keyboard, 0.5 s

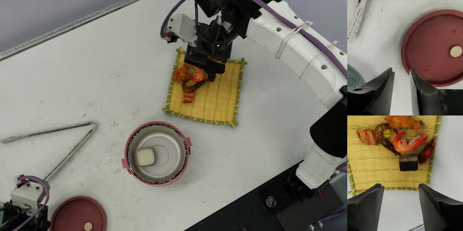R 104 635 326, -28 96 8, 18 -3 98, 49. L -311 699 -74, 13 90 41, 96 -1 -27, 22. Camera 775, 1 96 27, 100 -1 0

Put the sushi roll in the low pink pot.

R> d8 f8 w12 e1 x1 L> x1
